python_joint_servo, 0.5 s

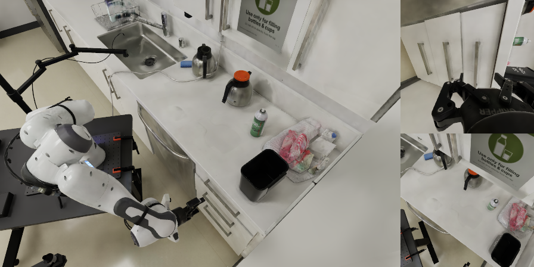R joints -81 56 31 -108 74 136 -66, 520 -363 -85, 84 37 -40, 36 18 92, 88. Camera 435 -736 980, 13 59 -79, 98 -21 0
arm.servo_j([-1.421, 0.971, 0.539, -1.890, 1.290, 2.374, -1.147])
arm.gripper.move(0.088)

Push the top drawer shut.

arm.servo_j([-1.426, 0.903, 0.517, -1.956, 1.235, 2.340, -1.107])
